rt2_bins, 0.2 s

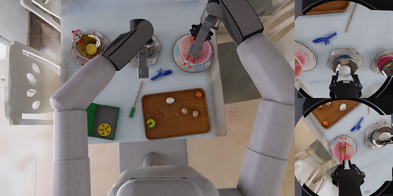R 568 -206 177, 0 1 -100, 50 86 1, 15. L 597 27 96, 29 0 -96, 1 100 0, 53. Camera 201 25 1012, 15 -1 -99, -6 -100 0

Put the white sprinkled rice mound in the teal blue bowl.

0 128 128 128 128 128 128 200 128 128 113 128 128 128 213
